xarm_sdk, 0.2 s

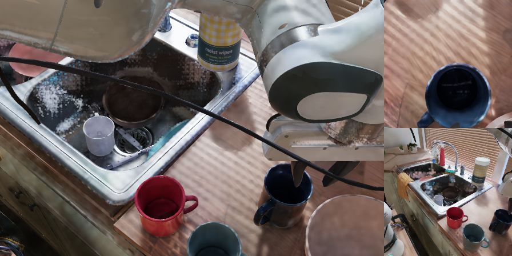R 469 -339 147, -1 7 -100, 64 -77 -6, 45. Camera 75 -394 716, 50 38 -78, 61 -79 0
arm.set_servo_cartesian([469.4, -338.8, 146.9, -176.6, -2.3, 39.7])
arm.set_gripper_position(483)

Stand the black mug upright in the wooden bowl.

arm.set_servo_cartesian([486.2, -345.6, 142.4, -175.7, 0.1, 46.3])
arm.set_gripper_position(494)
